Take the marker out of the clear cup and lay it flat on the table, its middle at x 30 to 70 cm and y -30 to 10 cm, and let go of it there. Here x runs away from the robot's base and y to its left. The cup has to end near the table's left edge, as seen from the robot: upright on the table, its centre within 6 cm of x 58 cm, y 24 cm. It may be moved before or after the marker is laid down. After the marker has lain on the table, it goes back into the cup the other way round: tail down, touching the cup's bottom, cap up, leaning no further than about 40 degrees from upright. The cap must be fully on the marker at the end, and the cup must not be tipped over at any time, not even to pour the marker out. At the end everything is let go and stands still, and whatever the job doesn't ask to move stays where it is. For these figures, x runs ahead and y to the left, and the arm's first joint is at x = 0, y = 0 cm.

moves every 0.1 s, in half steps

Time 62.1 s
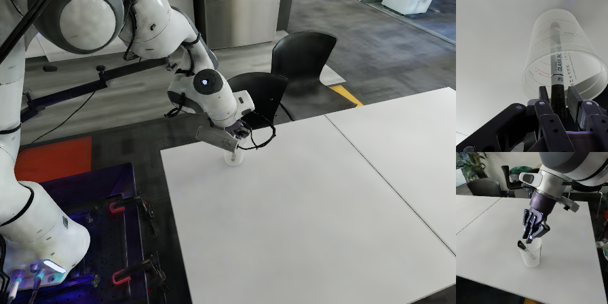C545 R505665428523588541412501547026e436528355

R457416453
R457408453498502503540
R458400456498502503540
R462420464498502503540
R465444470498502503540
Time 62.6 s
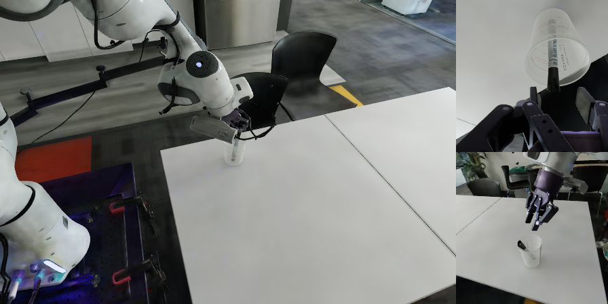C545 R503651423523589540412501547049e424519351

R467470477498502503540
R474486482498502503533
R479492485499504504525
R482492487500504503516
R484490489500502503508
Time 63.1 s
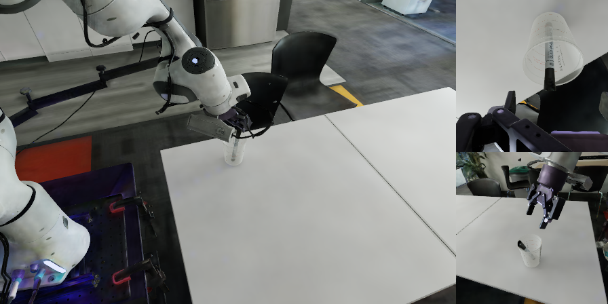C545 R501650422522589540412501547087e421517350

R485488490
R485488490
R485488490
R485488490
R485488490
R485488490
R487488491
R489488495
R491490499
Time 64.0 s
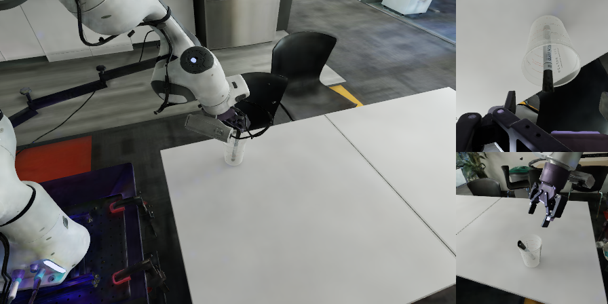C545 R499649420522589540412500547087e419516349

R494496501
hold
hold
R500504503
R500502503
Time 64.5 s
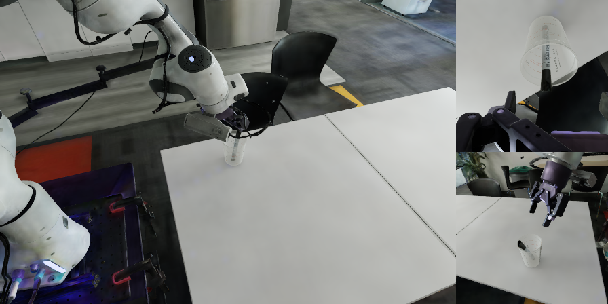C545 R499648420522589540412500547087e418516349

R502502504
R502502504
R503502502
hold
hold
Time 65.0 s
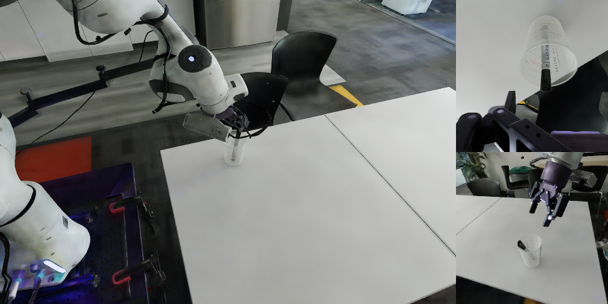C545 R499648420522589540412500547087e418516349

R503502502
R502502504
R502502504
R502502504
hold
